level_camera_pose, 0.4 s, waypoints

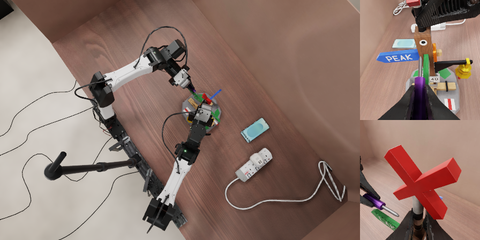R 107 1114 239, 30 25 92, 95 0 -31, 9. L 51 1144 313, 67 48 -56, -71 20 -68, 11. Camera 1406, 0 99 15, 100 0 0
R527778310530525592595500469009 L513786328567548444429520432011

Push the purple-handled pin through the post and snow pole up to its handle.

R527778310530525592595500468000 L513785327567546442428520434000
